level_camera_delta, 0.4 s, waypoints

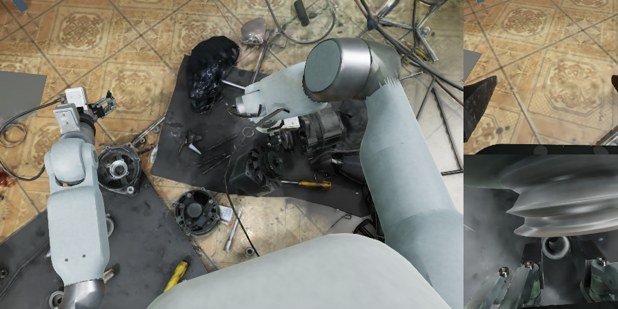R 131 1157 412, 20 98 1, 23 -4 -97, 27. L -378 964 478, -16 57 80, 98 1 19, 101. Camera 1183, 0 95 30, 100 0 0

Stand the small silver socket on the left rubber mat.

R477456518500500499473
